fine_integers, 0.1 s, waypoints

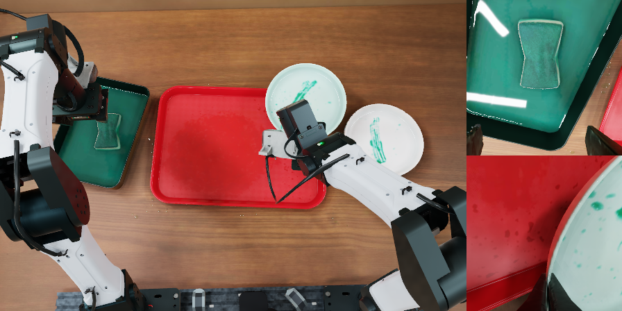R 350 -131 67, 49 -11 -86, 87 -3 50, 3. L 376 338 145, -2 0 -100, 4 -100 0, 71. Camera 32 30 898, 32 0 -95, -1 -100 -1
34964,-13059,6682,19486,18316,4036,301,37607,33828,14527,-31394,-569,301,7127

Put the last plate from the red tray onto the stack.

29882,-24582,8071,19949,19016,4070,0,37642,33827,14607,-31390,-569,248,7240
